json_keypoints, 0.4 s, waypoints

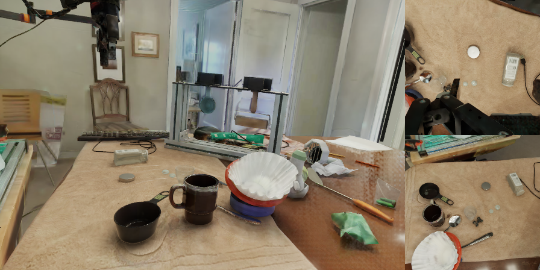R 301 106 310, 1 -19 -98, -8 98 -19, 88. Camera 209 -652 295, 45 86 -22, 89 -45 7
{"arm": {"points": [299.8, 128.9, 427.8, 306.0, 53.1, 320.4, 296.9, 158.9, 299.6]}}

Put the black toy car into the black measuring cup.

{"arm": {"points": [324.4, 111.4, 405.1, 328.5, 52.8, 293.7, 318.5, 127.3, 280.4]}}
